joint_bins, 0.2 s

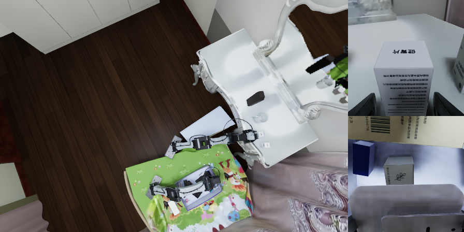R joints 40 126 117 -81 0 63, 330 80 120, 1 1 -100, -40 -92 -1, 81. L joints 35 130 101 21 0 0, 551 583 224, 81 57 -14, 58 -81 -1, 55. Camera 1 203 1585, -8 16 -98, 89 45 0

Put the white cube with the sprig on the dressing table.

115 104 108 125 128 113 202 124 90 96 113 127 139 143
